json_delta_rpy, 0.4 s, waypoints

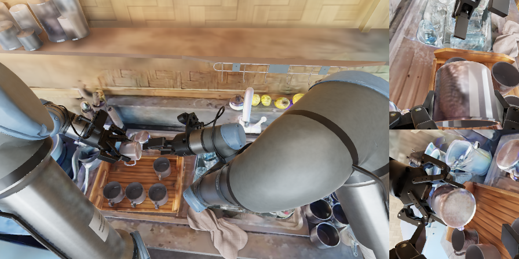R 450 222 189, 5 89 -46, 31 -45 -84, 87. L 453 309 157, -3 -76 -65, -99 -8 14, 67. Camera 70 1 870, 57 10 -82, 11 -99 -5

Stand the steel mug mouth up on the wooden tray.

{"right": {"position": {"x": -8.0, "y": -9.2, "z": 0.7}, "rotation": {"roll": 0.2, "pitch": -0.1, "yaw": 0.2}, "grip": 1.00}, "left": {"position": {"x": -3.7, "y": 21.2, "z": -14.7}, "rotation": {"roll": 26.1, "pitch": 7.9, "yaw": 8.2}, "grip": 0.41}}
